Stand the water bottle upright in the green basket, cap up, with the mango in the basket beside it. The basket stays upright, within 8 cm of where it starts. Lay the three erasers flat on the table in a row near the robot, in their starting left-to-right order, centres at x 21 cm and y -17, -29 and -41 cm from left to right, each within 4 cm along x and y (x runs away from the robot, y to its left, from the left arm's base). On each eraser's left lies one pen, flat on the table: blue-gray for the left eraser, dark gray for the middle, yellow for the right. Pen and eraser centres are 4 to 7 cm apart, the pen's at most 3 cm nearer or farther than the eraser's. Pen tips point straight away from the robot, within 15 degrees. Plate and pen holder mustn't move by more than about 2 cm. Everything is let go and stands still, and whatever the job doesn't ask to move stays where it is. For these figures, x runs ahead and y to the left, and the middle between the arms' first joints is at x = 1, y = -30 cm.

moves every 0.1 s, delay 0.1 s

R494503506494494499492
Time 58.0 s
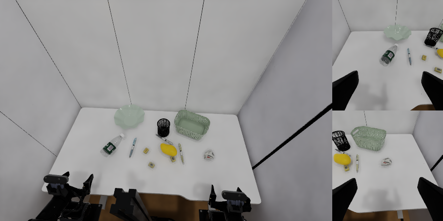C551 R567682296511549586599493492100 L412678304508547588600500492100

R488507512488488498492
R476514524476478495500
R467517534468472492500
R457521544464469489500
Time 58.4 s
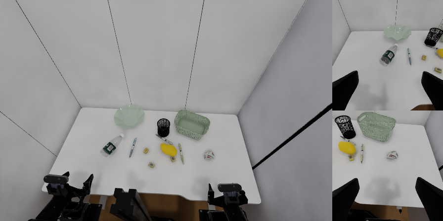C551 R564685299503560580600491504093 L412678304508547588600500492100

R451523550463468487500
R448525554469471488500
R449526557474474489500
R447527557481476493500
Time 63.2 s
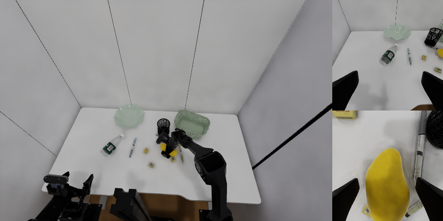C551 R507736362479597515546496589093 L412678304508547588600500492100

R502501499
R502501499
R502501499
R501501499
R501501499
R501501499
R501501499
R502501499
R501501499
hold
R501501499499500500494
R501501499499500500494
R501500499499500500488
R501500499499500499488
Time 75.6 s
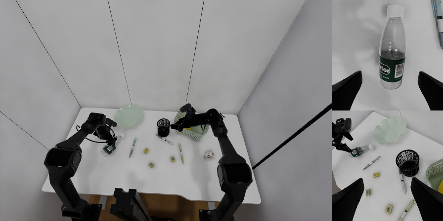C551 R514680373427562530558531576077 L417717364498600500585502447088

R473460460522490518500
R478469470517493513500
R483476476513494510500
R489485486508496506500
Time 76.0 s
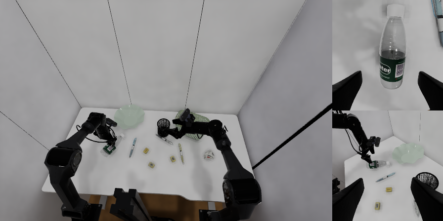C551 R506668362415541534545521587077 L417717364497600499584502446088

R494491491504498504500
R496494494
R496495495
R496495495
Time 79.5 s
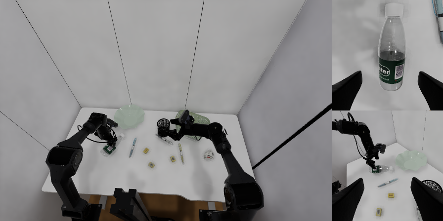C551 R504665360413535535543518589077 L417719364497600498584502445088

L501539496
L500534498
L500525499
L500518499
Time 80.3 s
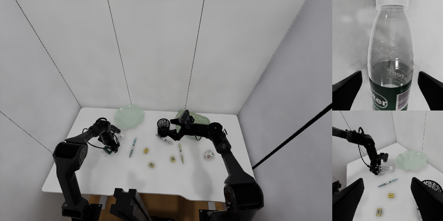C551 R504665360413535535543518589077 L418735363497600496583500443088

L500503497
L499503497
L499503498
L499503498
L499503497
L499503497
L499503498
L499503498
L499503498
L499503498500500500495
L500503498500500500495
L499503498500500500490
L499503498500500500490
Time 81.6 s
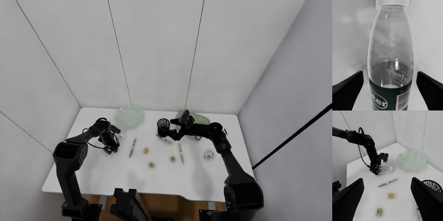C551 R504665360413535535543518589077 L418735363497600496582500443082

L499502497500500500490
L499502498500500500490
L499502498500500500490
L500501498500500500490
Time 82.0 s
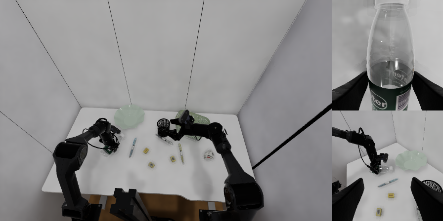C551 R504665360413535535543518589077 L418735363497600496582500443066

L500501498500500500490
L499501498500500500490
L499501498500500500490
L500501498500500500490
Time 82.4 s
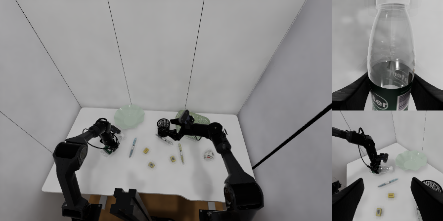C551 R504665360413535535543518589077 L418735363497600496582500443056

L500501498500500500490
L500501498500499500495
L500501498500499500495
L501488499500500500495
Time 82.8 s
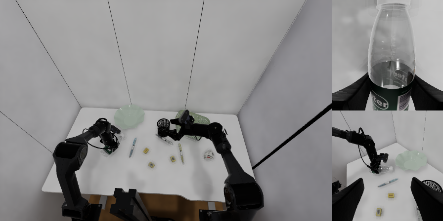C551 R504665360413535535543518589077 L418735363497600496582501443054

L501475499500500500505
L509460500
L516446503504500499500
L519450504505500499500
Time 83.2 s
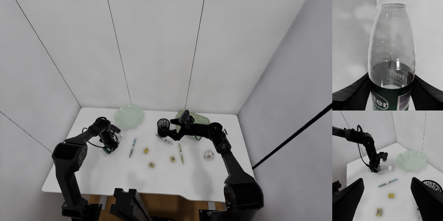C551 R504665360413535535543518589077 L419730362496600494582500443054

L517460503505499499500
L510475502503498499500
L505485501503498499500
L502489502503498499500
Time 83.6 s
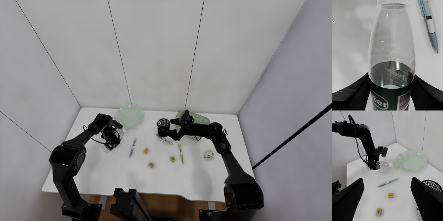C551 R504665360413535535543518589077 L424720363496600497581501442054

L502490502503499499500
L502490502
L501490502
L501491502
L501491502
L501490502
L501491502
L501491502
L501491502
L501491502
L514485502504504492500
L526480502506509486500
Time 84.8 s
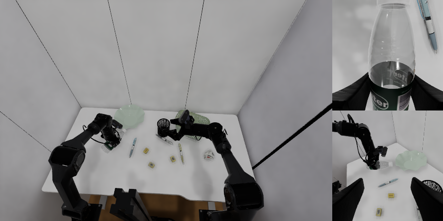C551 R504665360413535535543518589077 L424720363496600497581501442054

L548472503510520475500
L565465503513527466500
L577460503518532462500
L581458504521533460500
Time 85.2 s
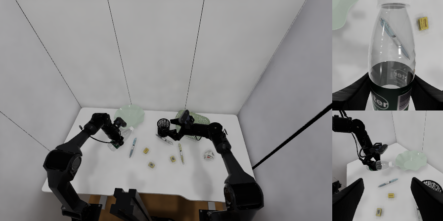C551 R504665360413535535543518589077 L436712362519598502569489428054

L579458504524530463500
L577458504525528465500
L569461503523523469500
L562464503522519472500
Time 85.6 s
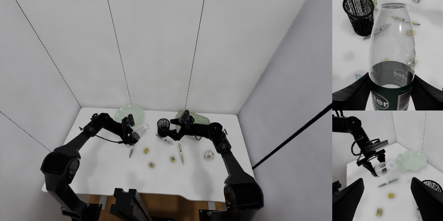C551 R504665360413535535543518589077 L463699362563577507528486405054

L551472503518513477500
L544479503515510480500
L530491504510506486500
L520499503506503490500
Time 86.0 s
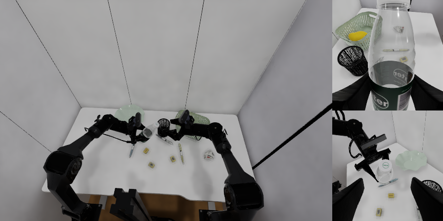C551 R504665360413535535543518589077 L479691362581558508509502400054

L511501503503501494500
L506500502501499496500
L504497502499499497500
L504496501499499497500
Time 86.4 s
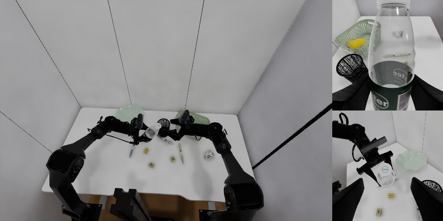C551 R504665360413535535543518589077 L482692362584554509506506400054

L504496501499499497500
L504496501499499497500
L504496501499499497500
L504496501499499497500
L504496501499499497500
L504496501499499497500
L504496501499499497500
L503497501499499497500
L502498501
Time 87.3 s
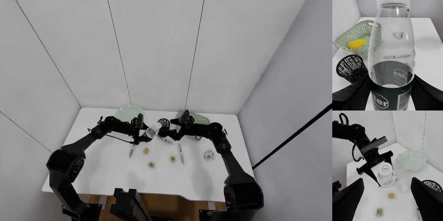C551 R504665360413535535543518589077 L482691362584553509507505400054

hold
hold
hold
R489502503500500500494
R480504506500500500494
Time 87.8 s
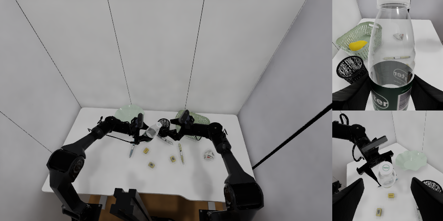C551 R504665360413535535543518589077 L483691363585551509508505400054

R480505507500500500488
R483509510499501500488
R485510511499502499492
R486510511
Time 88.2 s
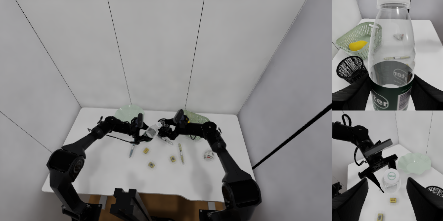C551 R497665360412534533541517590062 L483691363585551509508505400054

R488509510
R491508509
R494507508
R495507508
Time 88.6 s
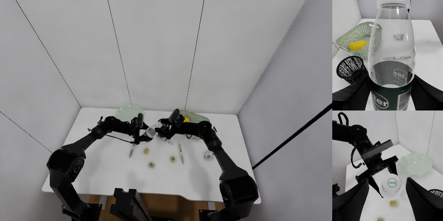C551 R493666362412535533541517590061 L483691363585551509508505400054

R494508508
R493509508
R494508508
R496507507
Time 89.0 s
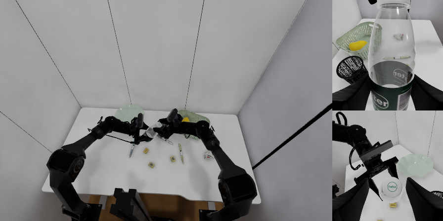C551 R491667362412535533541517590061 L483691363585551509508505400054

R498506506
R500506505
R500506505
R500506506
R500506505
R500507505
R500506505
R500506505
R500507505
R501507505
R501506505
R500507505
R500507505499502500492
R501507505499502500492
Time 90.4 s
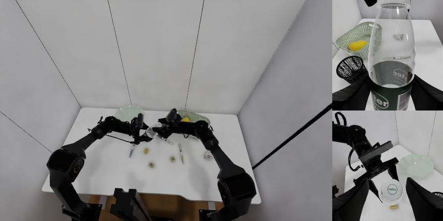C551 R490667363412534534541517590059 L483691363585551509508505400054

R501507505499502499485
R501508504499501499485
R501509504499501498485
R501509504499501498485
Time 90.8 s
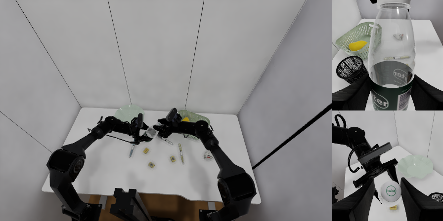C551 R490666364412534535542517589039 L483691363585551509507505400054

R500508503499501499485
R499508501499500499485
R499508500499499499485
R499508500499499499492
